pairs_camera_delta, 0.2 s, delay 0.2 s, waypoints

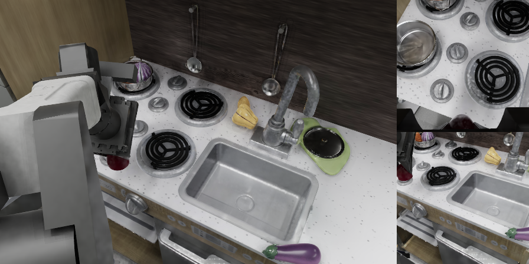R -157 44 658, 7 17 98, 99 11 -9, 33. Camera 672, 0 -66 -75

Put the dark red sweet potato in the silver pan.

position x=-2 y=-1 z=+2 rotation rx=-0.2 ry=+0.2 rz=+0.3 grip=-33
